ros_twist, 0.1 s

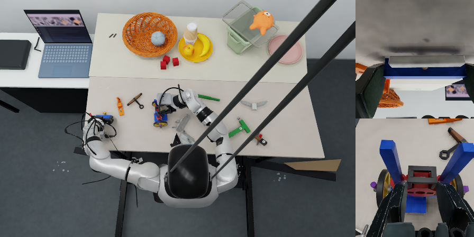R 317 115 93, -9 72 -69, 99 13 0, 31. L 301 398 12, 64 0 -77, -1 100 0, 76. Camera -37 39 1046, 31 0 -95, 1 -100 1

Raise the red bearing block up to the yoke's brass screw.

right_twist: {linear: {x: -0.006, y: 0.009, z: 0.009}, angular: {x: 0.00, y: -0.06, z: 0.06}}
right_gripper: {position: 0.000}
left_twist: {linear: {x: 0.000, y: 0.000, z: 0.000}, angular: {x: 0.00, y: 0.00, z: 0.00}}
left_gripper: {position: 0.035}
